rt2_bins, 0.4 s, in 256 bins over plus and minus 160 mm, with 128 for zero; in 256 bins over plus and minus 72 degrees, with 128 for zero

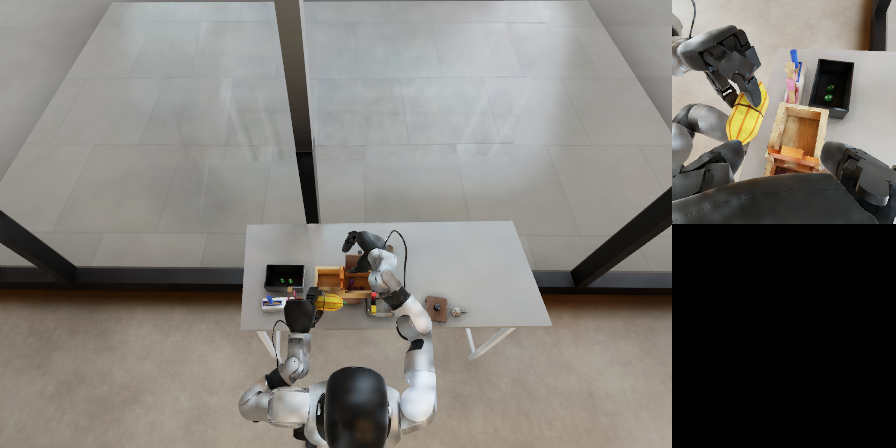R 390 24 242, -27 66 -70, 95 28 -11, 62, tips -25 62 126, -24 133 118, -53 60 56. L 296 101 149, 63 -38 -68, 72 -3 69, 45, tips 4 55 129, 4 109 133, 42 40 59. Camera -97 22 1204, 53 4 -85, 5 -100 -1

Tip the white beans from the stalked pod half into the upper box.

0 128 128 128 128 128 128 69 128 128 128 128 128 128 128 128 128 162 114 168 161 90 124 255 128 128 128 128 128 128 128 128 128
